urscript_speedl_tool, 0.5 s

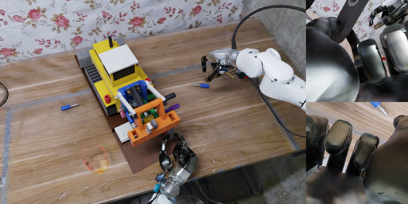R 206 775 654, -46 89 1, 4 4 -100, 33, tips 50 -132 244, 52 -176 243, 48 -134 149, 70 -130 139, 78 -143 115. L 62 828 421, -29 -28 92, 95 0 30, 11, tips -22 146 234, -23 164 234, -7 147 143, 14 148 139, 24 161 123. Camera 893, 0 83 56, 100 0 0

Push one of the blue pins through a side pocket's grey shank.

speedl(in_tool([0.026, 0.001, 0.060, 0.05, 0.24, 0.21]), a=5) # right
rq_move(159) # right
set_thumb([0.000, 0.000, 0.000]) # right
set_index([0.000, 0.000, 0.000]) # right
set_middle([0.000, 0.000, 0.000]) # right
set_ring([0.000, 0.000, 0.000]) # right
set_little([0.000, 0.000, 0.000]) # right
speedl(in_tool([0.000, 0.000, 0.000, 0.00, 0.00, 0.00]), a=5) # left
rq_move(255) # left
set_thumb([0.000, 0.000, 0.000]) # left
set_index([0.000, 0.000, 0.000]) # left
set_middle([0.000, 0.000, 0.000]) # left
set_ring([0.000, 0.000, 0.000]) # left
set_little([0.000, 0.000, 0.000]) # left
